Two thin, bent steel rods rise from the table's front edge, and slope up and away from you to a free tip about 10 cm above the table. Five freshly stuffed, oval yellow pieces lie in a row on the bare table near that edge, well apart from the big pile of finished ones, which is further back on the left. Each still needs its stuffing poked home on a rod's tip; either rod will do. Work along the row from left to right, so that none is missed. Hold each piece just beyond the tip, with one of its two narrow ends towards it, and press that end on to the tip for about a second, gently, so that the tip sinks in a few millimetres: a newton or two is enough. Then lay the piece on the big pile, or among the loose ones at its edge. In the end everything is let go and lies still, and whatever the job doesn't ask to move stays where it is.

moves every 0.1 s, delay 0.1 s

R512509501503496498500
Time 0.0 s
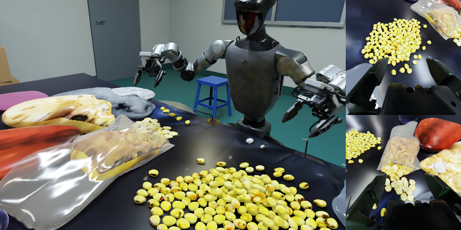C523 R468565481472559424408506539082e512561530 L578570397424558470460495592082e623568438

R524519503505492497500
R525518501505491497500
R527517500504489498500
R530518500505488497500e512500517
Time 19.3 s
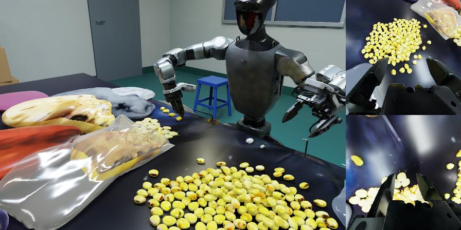C523 R504591468532595494529485406044e500541514 L578570397424558470460495592082e623568438

R496504529502490503500
R497504529502488504500
R497506534502486506500
R496505529502489505500
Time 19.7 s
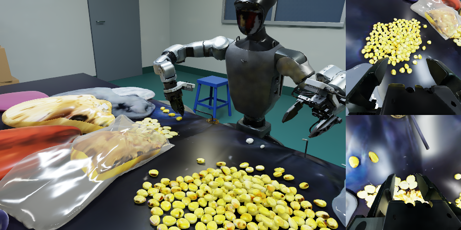C523 R503593480527596504545490411044e500538519 L578570397424558470460495592082e623568438

R497504526502489505506
R497503524501489505506e503491513
R497504527501489506500e504490515
R497503519502493504500
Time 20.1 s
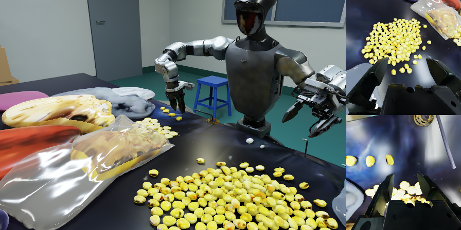C523 R503595489520598509559495420049e501536523 L578570397424558470460495592082e623568438

R498503515501495503500
R498503515501496502500
R498503515501496503500
R497501511500497503500
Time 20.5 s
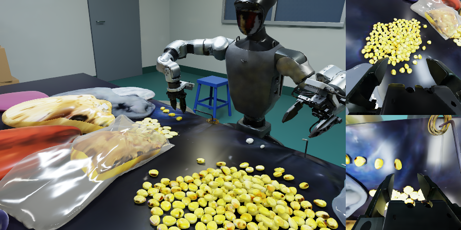C523 R504596494517598513566498425049e502535526 L578570397424558470460495592082e623568438

R496501510500498503500
R496500510500498503500
R496500510501498503500
R496500510501498502500
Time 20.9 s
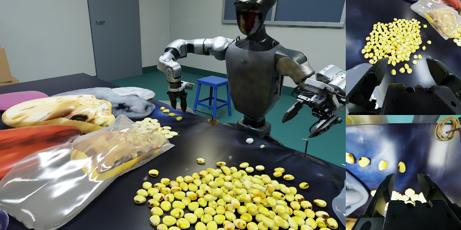C523 R504597496514598514570500428049e502535528 L578570397424558470460495592082e623568438

R496501508
R496500505
R496499503
R496499502
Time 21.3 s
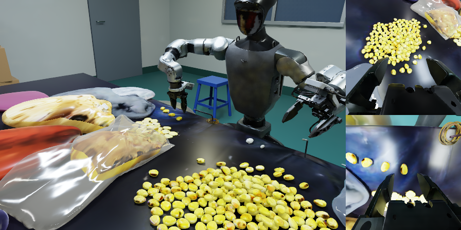C523 R504597498513598515572501431049e502534528 L578570397424558470460495592082e623568438

R496499502500503502500
R496499502499503502500
R497499501
R497499501
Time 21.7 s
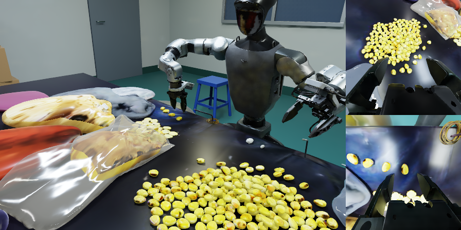C523 R503597499512598514571502429049e503534529 L578570397424558470460495592082e623568438

hold
hold
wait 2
R500511500
R501521499
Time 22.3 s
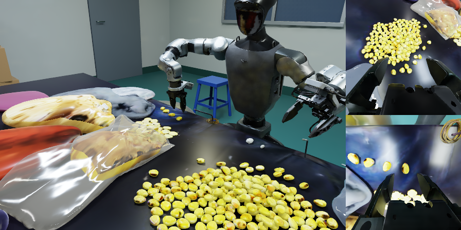C523 R503598499512598514570501429049e503535529 L578570397424558470460495592082e623568438

R500525498500500500494
R498522497500500501494
R498518498500500501492
R499515498500500500495
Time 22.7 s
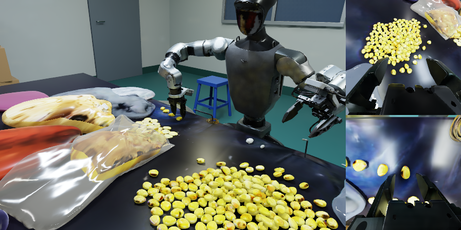C523 R503606498512598514570501429042e503539528 L578570397424558470460495592082e623568438

R499508499500500500469
R500503499500499500471
R501501500500499500484
hold
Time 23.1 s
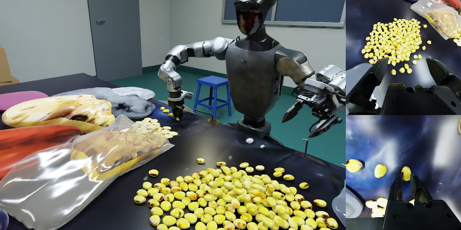C523 R502608498512598514570502429015e503541527 L578570397424558470460495592082e623568438

hold
hold
R501486497497500501500
R501472495494500503500
R503461482489500505500
